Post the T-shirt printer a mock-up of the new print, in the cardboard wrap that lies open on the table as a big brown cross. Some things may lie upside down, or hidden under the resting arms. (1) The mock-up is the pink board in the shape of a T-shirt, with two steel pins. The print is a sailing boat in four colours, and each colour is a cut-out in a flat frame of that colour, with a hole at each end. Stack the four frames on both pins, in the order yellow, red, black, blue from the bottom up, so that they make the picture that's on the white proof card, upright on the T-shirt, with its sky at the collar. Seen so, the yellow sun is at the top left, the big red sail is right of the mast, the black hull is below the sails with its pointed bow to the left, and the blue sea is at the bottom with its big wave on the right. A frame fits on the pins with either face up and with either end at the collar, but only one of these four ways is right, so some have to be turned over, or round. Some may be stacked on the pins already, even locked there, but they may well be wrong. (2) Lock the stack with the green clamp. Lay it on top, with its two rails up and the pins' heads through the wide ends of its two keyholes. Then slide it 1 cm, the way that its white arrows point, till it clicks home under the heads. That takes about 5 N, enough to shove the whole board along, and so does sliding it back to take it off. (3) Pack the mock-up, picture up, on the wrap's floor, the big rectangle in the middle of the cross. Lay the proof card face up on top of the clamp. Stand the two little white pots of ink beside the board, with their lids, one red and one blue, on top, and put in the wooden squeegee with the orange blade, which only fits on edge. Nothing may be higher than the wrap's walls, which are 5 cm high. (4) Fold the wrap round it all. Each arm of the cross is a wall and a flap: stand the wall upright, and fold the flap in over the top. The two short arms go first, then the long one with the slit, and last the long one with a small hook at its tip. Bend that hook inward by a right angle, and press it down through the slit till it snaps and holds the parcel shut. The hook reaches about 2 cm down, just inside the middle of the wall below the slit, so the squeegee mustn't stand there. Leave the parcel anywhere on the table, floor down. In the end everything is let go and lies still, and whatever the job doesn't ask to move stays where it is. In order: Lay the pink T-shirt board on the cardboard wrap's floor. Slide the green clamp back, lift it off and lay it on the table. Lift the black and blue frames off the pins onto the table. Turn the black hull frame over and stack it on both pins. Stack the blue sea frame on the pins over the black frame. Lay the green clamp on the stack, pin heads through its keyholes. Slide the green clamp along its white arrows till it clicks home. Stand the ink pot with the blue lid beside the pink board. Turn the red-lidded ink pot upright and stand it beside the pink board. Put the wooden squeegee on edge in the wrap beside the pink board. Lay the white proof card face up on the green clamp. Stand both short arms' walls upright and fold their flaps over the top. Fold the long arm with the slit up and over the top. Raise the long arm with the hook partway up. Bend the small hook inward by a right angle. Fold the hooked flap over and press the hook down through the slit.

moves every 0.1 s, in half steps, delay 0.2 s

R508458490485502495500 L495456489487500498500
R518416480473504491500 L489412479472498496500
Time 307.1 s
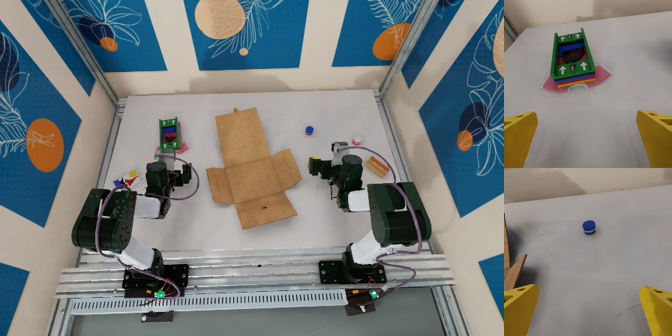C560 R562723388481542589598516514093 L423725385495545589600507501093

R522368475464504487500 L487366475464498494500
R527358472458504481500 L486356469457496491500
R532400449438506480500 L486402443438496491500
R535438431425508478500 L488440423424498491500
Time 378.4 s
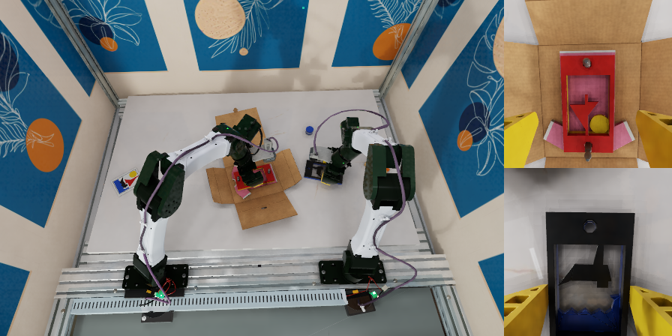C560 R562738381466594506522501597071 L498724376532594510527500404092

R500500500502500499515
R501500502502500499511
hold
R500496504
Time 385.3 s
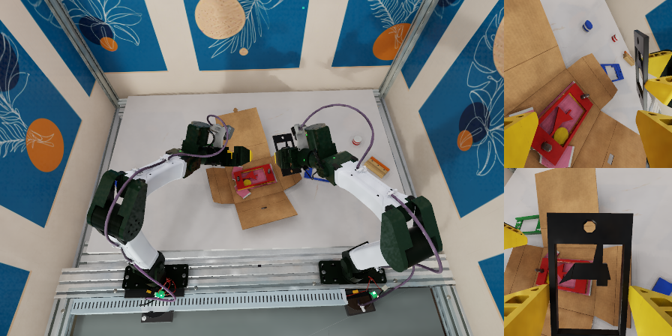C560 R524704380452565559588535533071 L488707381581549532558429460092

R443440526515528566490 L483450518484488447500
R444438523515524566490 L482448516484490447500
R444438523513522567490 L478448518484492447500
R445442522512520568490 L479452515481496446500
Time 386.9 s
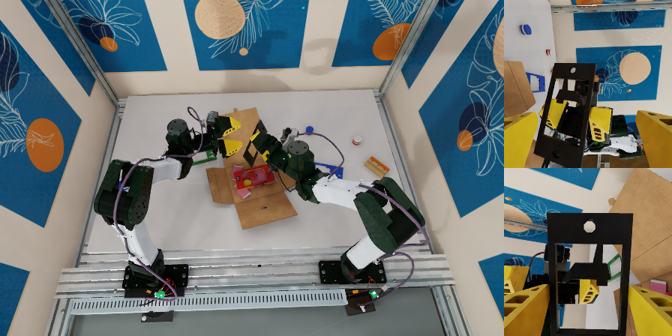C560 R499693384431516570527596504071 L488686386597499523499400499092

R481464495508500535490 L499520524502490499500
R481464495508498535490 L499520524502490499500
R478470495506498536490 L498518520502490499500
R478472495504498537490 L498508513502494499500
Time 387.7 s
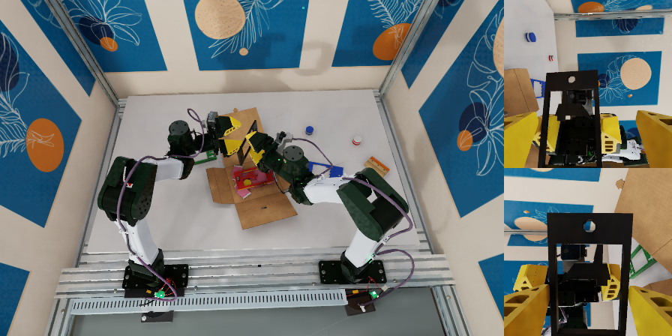C560 R494693384428506569506600498071 L487688389596499527499400498092

R495474496513500513490
R496478493512500512490
R497478495512500512490
R500476496511500510490
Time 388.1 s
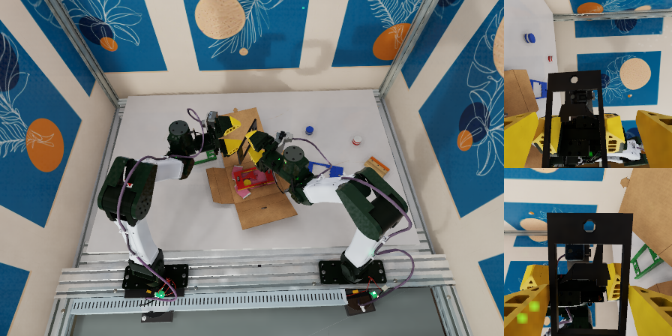C560 R494692384428503569503600498071 L487688389596498528499400498092

R503478498510502508490
R503482498507502507490
R502488499505502504490
R500494500
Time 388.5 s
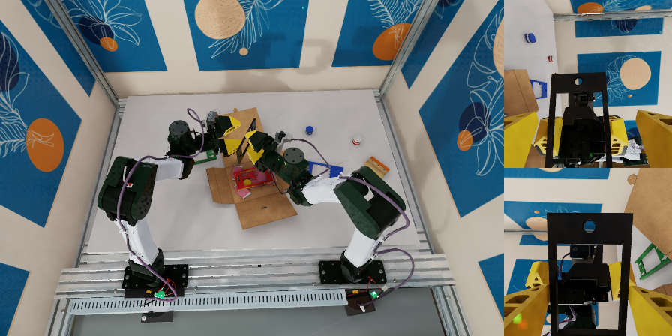C560 R493690384428498569499600502071 L487688389596499528499400498092

hold
hold
hold
hold
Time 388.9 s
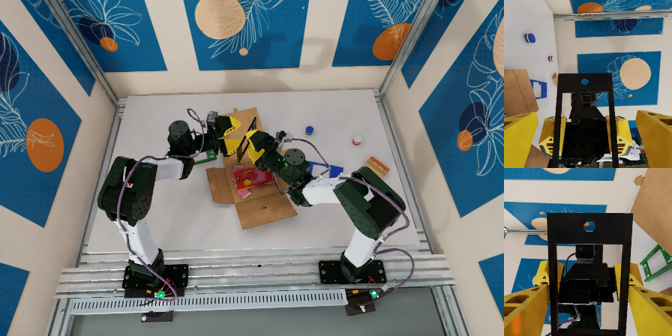C560 R493689384428496569498600504071 L487688389596499528499400498092

L513502502
L525502503
L533500503499502503500
L526500505
L520500509
L515504512
L517506513
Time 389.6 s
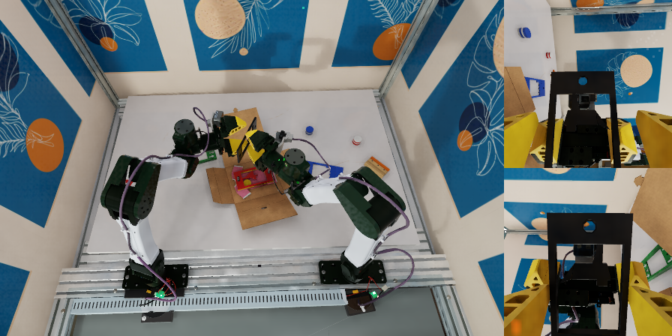C560 R493689384428496569498600504071 L492687389597499525499400498092

L518506510
L518506510
L514504510
L508504509
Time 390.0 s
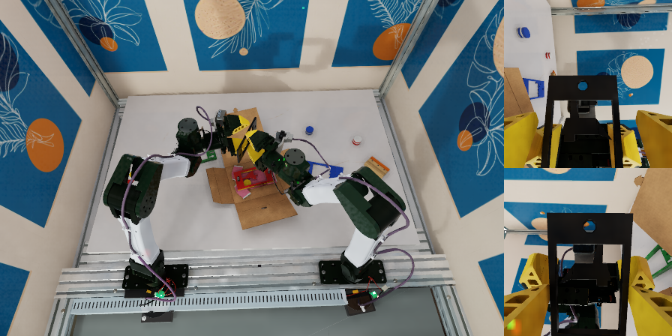C560 R493689384428496569498600504071 L495688390597499525499400499092

L504502507
L501504506
L503504505
L503502505
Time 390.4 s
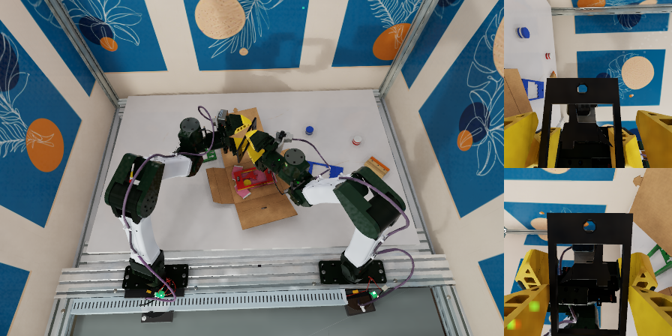C560 R493689384428497569498600503071 L495688390597499525499400499092

L502502503
hold
hold
hold
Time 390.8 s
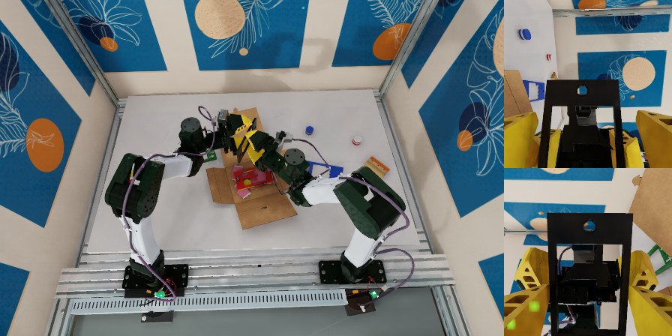C560 R493689384428497569499600503071 L496688391596500526500400499092

hold
hold
L500498500502500499468
L500498500502500499468
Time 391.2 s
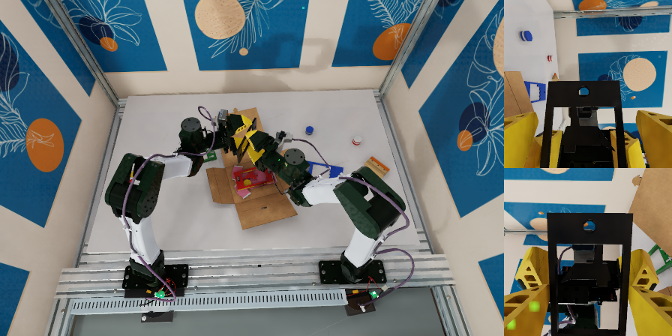C560 R493689384428497569499600503071 L496689391596500527501400499092

L500498500502500499484
L500496500502500499490
L500496500502500499490
L500496500502500499490
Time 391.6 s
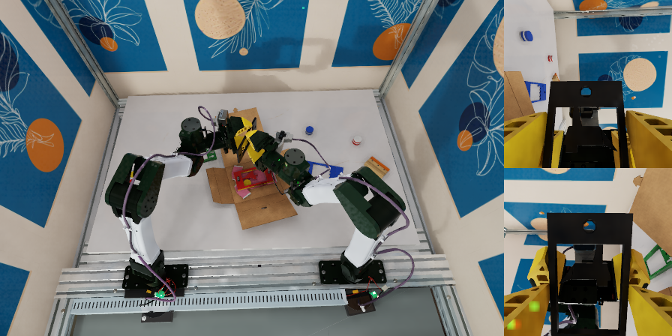C560 R493689384428497569498600503071 L496689391596500527501400499071

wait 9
R500500500500500500521
R500500500500500500521
R500500500500500500515
hold
R500496500
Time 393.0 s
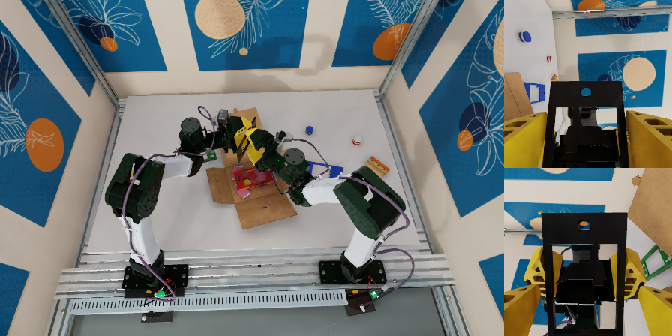C560 R493689384428497569499600503091 L496688391596499527500400497071

R500496500
R518496487 L479504497
R537498472 L457504491
R551500457 L467512485509498511490
R562490448 L482518478523496521490
R555482464510502489500 L499514472533498531490
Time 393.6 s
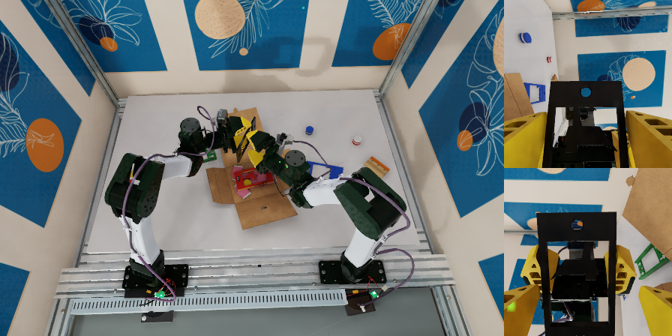C560 R496692381428501569501600500091 L493690392596500528501400498071

R552484485518506475500 L505512471539498537490
R547494497518506461500 L510516470539500540490
R547518499514506451500 L510526475538500542490
R547532499510504444500 L506528480537500545490
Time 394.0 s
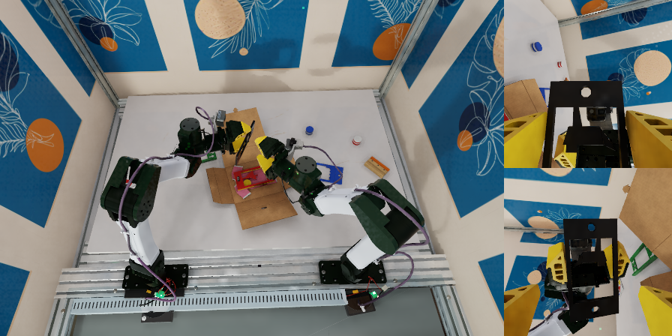C560 R502689377430501571509599507091 L495691389595508529514403480071

R547534499511502442500 L505524481539502544490
R547530499511500442500 L506512482541506543490
R545524500512498443500 L506506482542510545490
R544516503512496443500 L505504481542512545490
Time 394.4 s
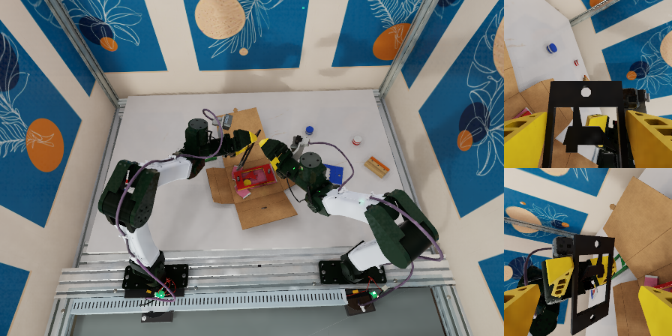C560 R509694377434516573536593511091 L497697387593522531533412465071

R543510504513494445500 L503506479539514544490
R543506504511492446500 L499502479529510532490
R543508501510490444500 L494496483518508522490
R545510500509486445500 L491490485510504513490
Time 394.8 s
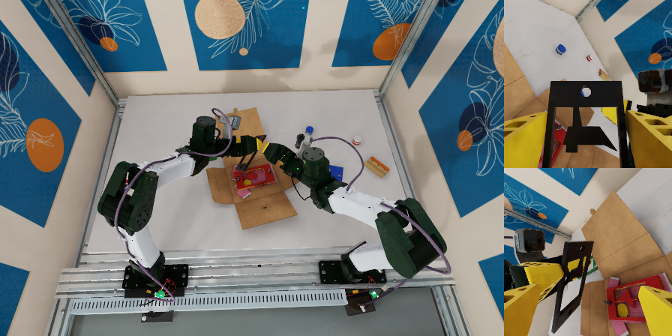C560 R515698378439531573560579516091 L500700386589534531546428448071

R547510499509484445500 L490480487506504506490
R548512498507482446500 L498480485516508514490
R547510497505480447500 L503484482525514525490
R546508495503478448500 L507490481532520532490
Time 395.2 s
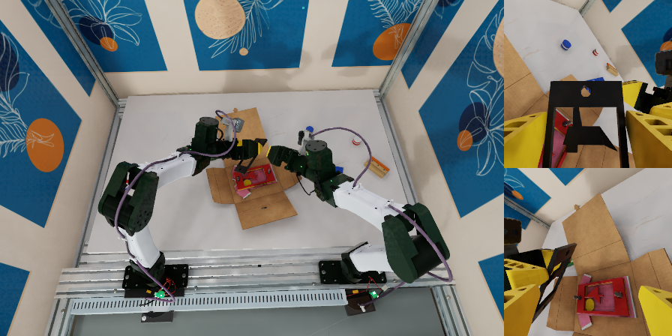C560 R521701379446545571578559522091 L499702386587539531550432446071

R546508495503476448500 L508504479530522538490
R548510494502472450500 L504514476528524541490
R549516496500470451500 L502522477526526543490
R551520495497468453500 L501526478526528543490
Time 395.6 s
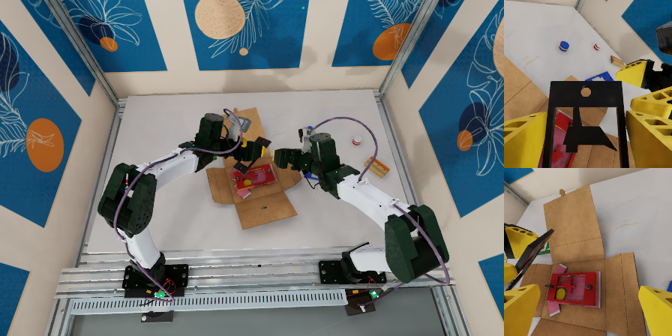C560 R528703380452557567588536532091 L502700384583547529552451431071

R547528492492466453500 L501534478525528544490
R548532489490464454500 L500544477520530544490
R548530489489462455500 L500552477517532546490
R549528488488460458500 L498558478514534545490
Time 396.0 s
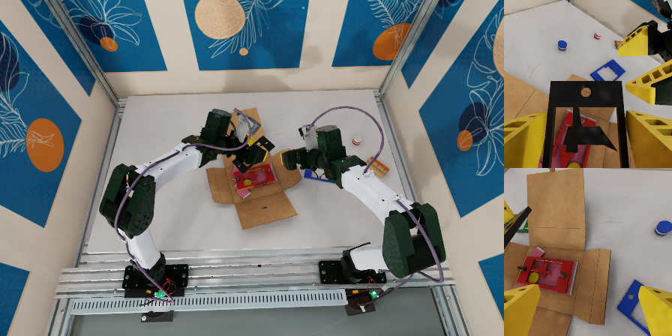C560 R535705381459568560588515544091 L504699383578556528549473417071

R549528488486458462500 L497562476512534546490
R548528487485454465500 L496560474512536546490
R548530482483452468500 L498558473511536545490
R542526481483456473500 L495580477505528535490
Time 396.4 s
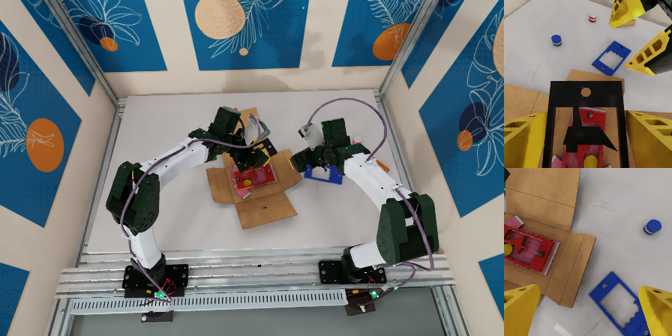C560 R543709383465579550580498560091 L506702382570567524538493408071

R538524479484458477500 L490606480499518524490
R533520477484462482500 L485624483493510519490
R537520480482458485500 L486606485491506512490
R541522479480454487500 L492570491493504507490
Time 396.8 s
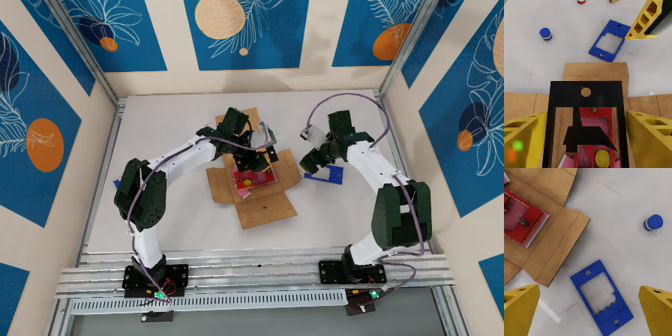C560 R548712383468586540568491573091 L507708380565573521529502404071

R547524481478450488500 L497536495
R547526473477448489500 L499524494
R545526470475446494500 L496526490
R546526467475444497500 L495528491495502503490
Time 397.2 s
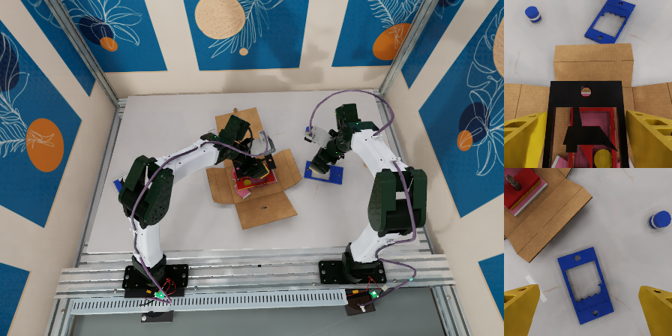C560 R557715385470592527547490588091 L506716380563575519528502404071

R528534466478458502500 L494528490495502503490
R512540462482474504500 L495524491495502503490
R497540462484486508500 L499516494
R495540465486494508500 L501508497
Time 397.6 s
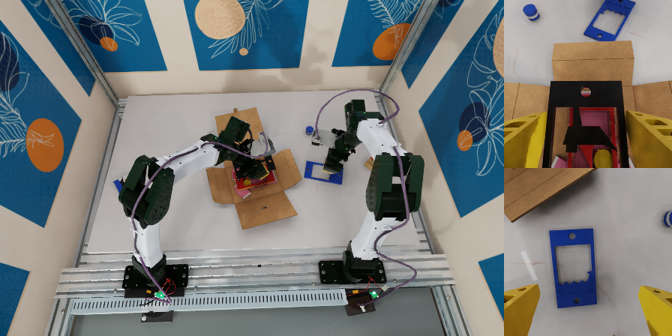C560 R563720386471594515526492596091 L505718379562576518527501404071

R496544467485498509500
R497540472486500508500
R497536476489502509500
R497532476489502509500
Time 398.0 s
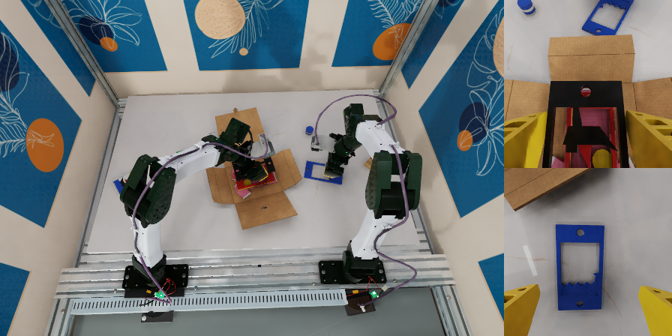C560 R563723384470595512522494597091 L505719379562577518527501404071

R497534476489504509500
R497532476487504510500
R498528473487504510500
R496522474487504510500
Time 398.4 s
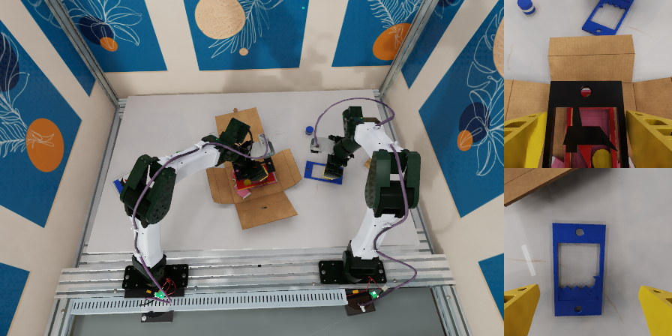C560 R563727384470595513521494598091 L505719379562577518527501404071

R498518473487504510500
R498516473486504508500
R498516473486504508500
R499516472486504508500
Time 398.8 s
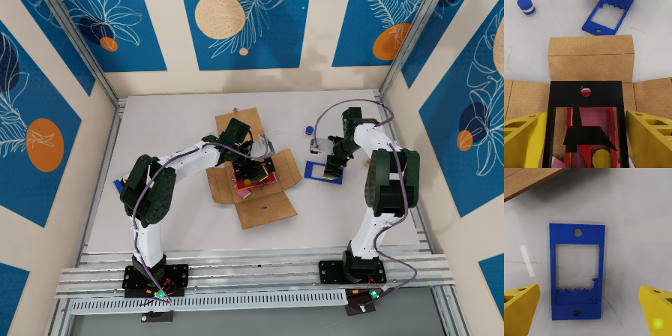C560 R563727384470594513521493598091 L505719379562577518527501404071

R498514473488504507500
R498510478490504506500
R498504485493502504500
R498500489494502501500
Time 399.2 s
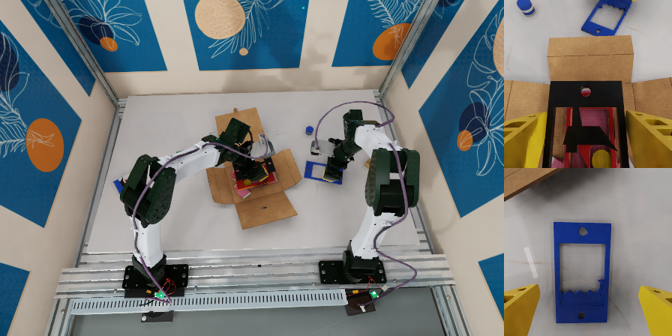C560 R563729382467594511522497597091 L505719379562577517526500404071

R500500493
R501500494
hold
hold
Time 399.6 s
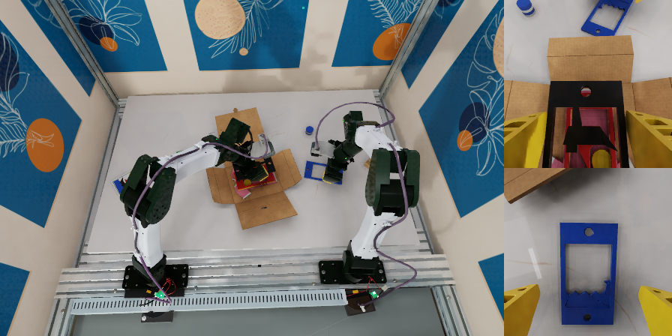C560 R562730381466594508522499597091 L505719379562577517526500404071

hold
R500498504
R500498504
R500498504
R500498504
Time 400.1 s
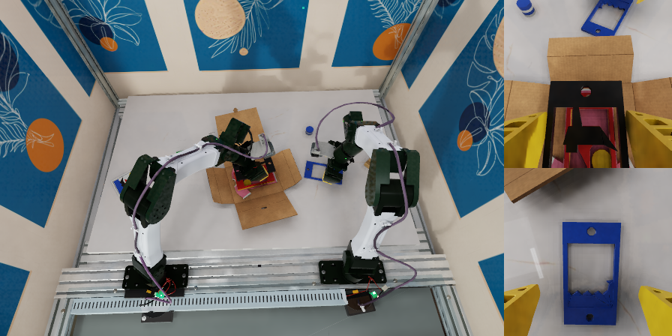C560 R562730381466594508523500597091 L505719379562577517526500404071

R500498504
R500498504
R500498504 L499512498497498499490
R500498504 L499522498
R500498504 L498532497
R500498504 L500526500
R500498504 L502518503
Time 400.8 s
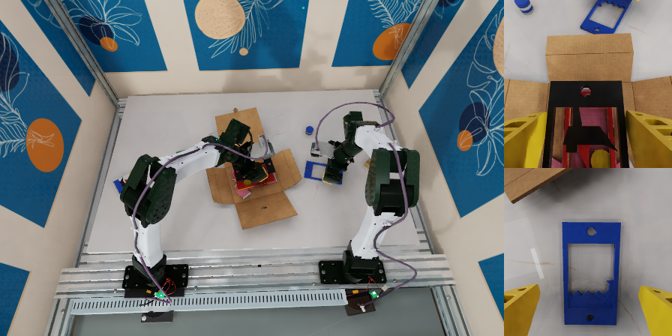C560 R562730381466594508523500597091 L505721378562577517526500404071

R500498504 L504512507
L503512505
L502518503499498498490
L502520503
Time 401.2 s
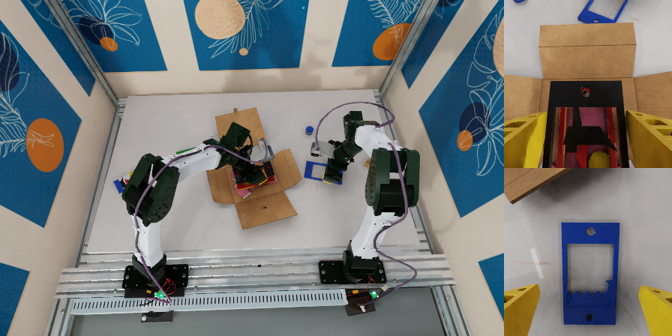C560 R562729381466594508523500597091 L505724378561577516526499404071

L503516505
L503508505
L502502503
L504500502
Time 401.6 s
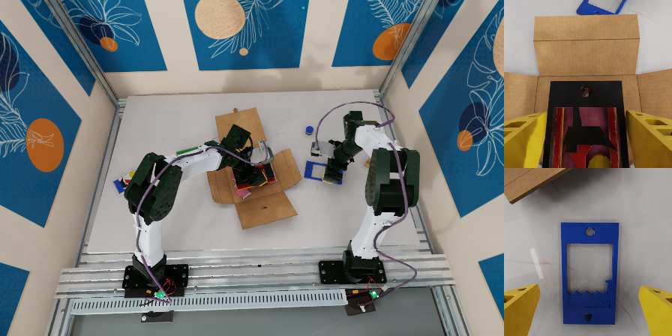C560 R562729381467594508523500597091 L505727378561578515526498404071

hold
hold
hold
hold
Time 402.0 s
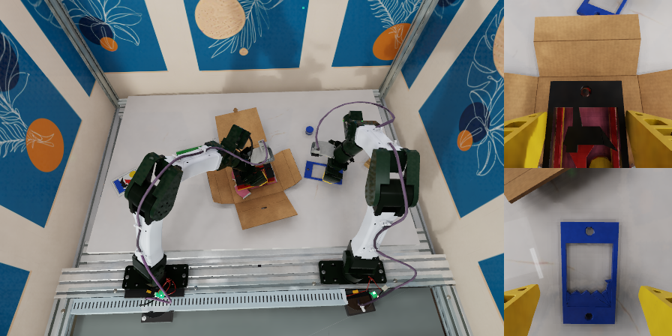C560 R562729381467594508523500597091 L505727378561578516526499404071

hold
hold
hold
hold
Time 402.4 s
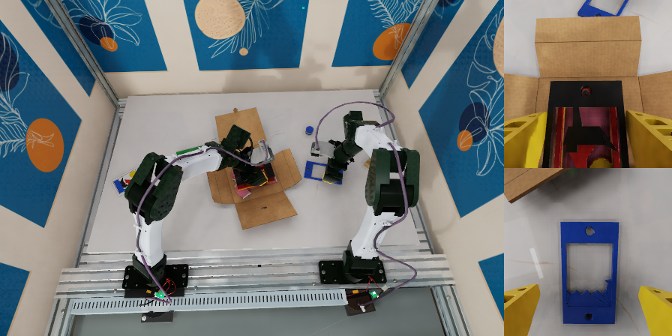C560 R562729381467594508523500597091 L505727378562577516527499404071

L498504501
L498508501
L500516500
L499520498
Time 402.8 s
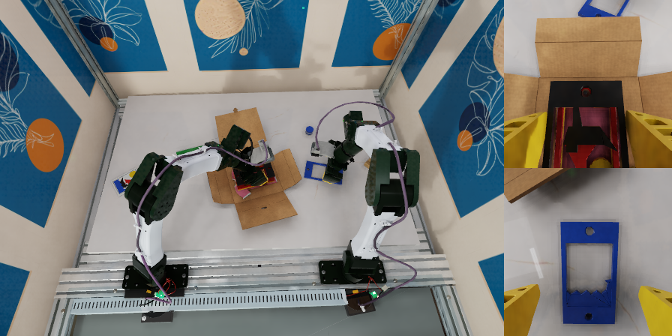C560 R562729381467594508523500597091 L505727378562577516527499404071

L500516500
L500514500
L500516500
L500518500
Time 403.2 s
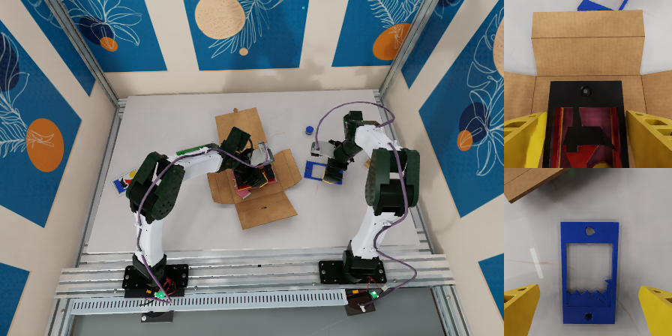C560 R562729381467594508523500597091 L505730378562577516527499404071

L500520500
L500516500
L500510500
L500504500
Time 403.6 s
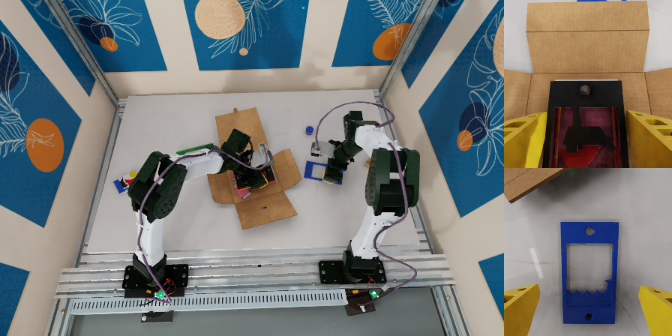C560 R562729381467594508523500597091 L505733378562577516527498404071

hold
hold
L500502500501500502517
L500500500501500502517
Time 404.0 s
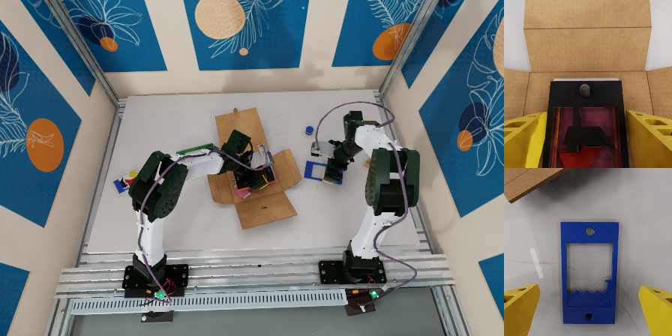C560 R562729381467594508523500597091 L505733378562577516527498404071

L498502501501500502512
hold
hold
hold
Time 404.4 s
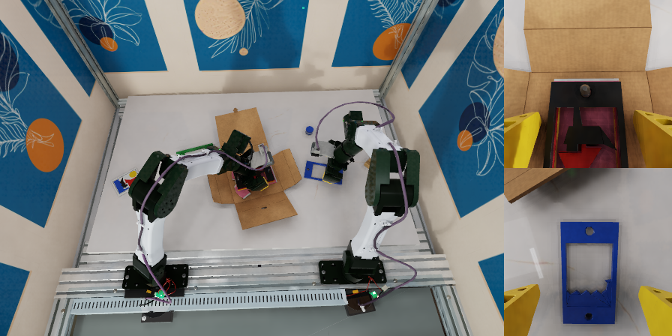C560 R562729381467594508523500597091 L505733378562577516527498404087

L498476501
L498450501
L497424499
L498398501
L472392512505498504500
L444396520507496507500
L422408527506496513500
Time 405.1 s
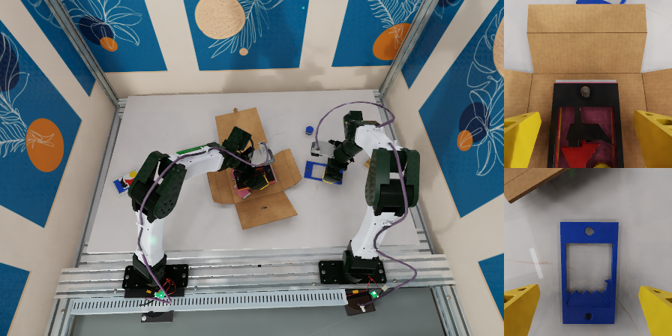C560 R562729381467594508523500597091 L505729378560578514527497404087

L425430523506496513500
L421440521505498516506
L418444516506500517506
L409438524507500519500
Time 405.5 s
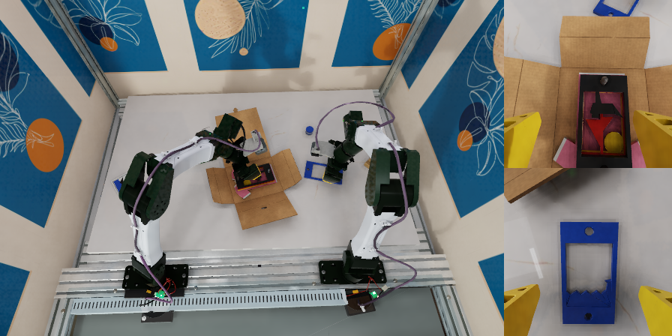C560 R562729381467594508523500597091 L496721383557581516530498405090

L425438520508500514500
L423440520507502515500
L418444516506504517500
L405446521504502518500
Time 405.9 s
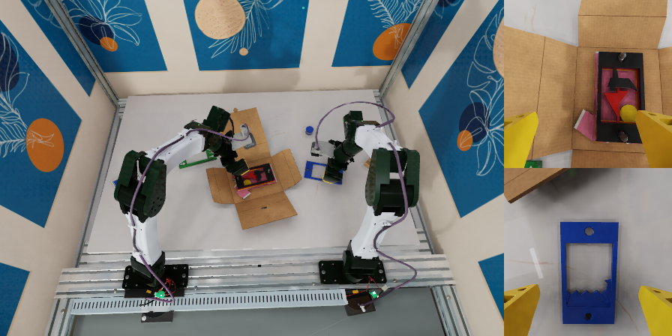C560 R562729381467594508523500597091 L486718387552584516531499405092

L421456513505502516500
L419468510502502518500
L418476508497504518500
L406474516497504521500
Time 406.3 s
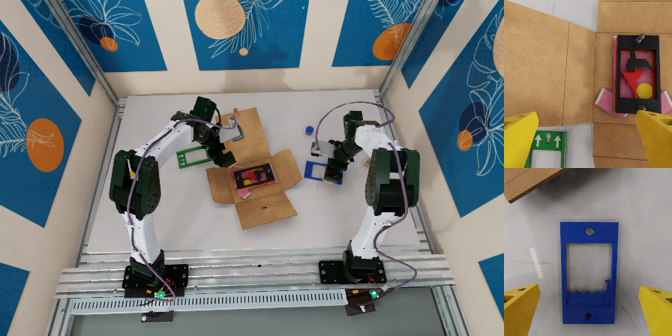C560 R562729381467594508523500597091 L476715392548586518532502405092

L421482513496502517500
L420502507491504520500
L418514501487506520500
L406514508487506520500
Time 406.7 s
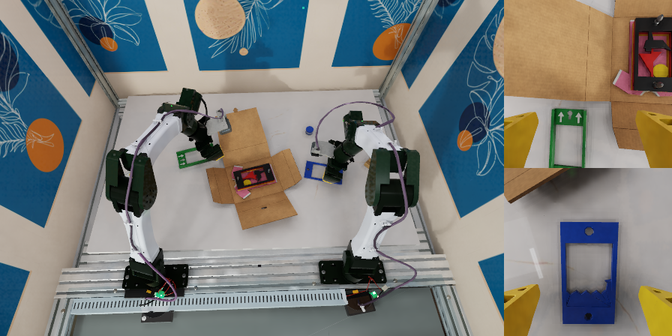C560 R562729381467594508523500597091 L464711397543588520532505405092

L422506503489504516500
L423510501489504516500
L425516500488506515500
L419522503486506516500
